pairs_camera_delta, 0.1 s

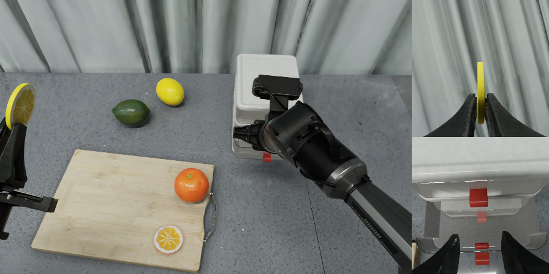R 125 2 668, 4 5 100, 100 7 -4, 31. L -222 -6 396, 24 -94 25, 96 27 8, 5. Camera 653, 0 -62 -78

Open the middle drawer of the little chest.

R: position x=+0 y=-2 z=+27 rotation rx=-1.3 ry=-0.4 rz=-0.2 grip=+1 | L: position x=+0 y=+0 z=+0 rotation rx=-0.1 ry=-0.1 rz=+0.0 grip=-4
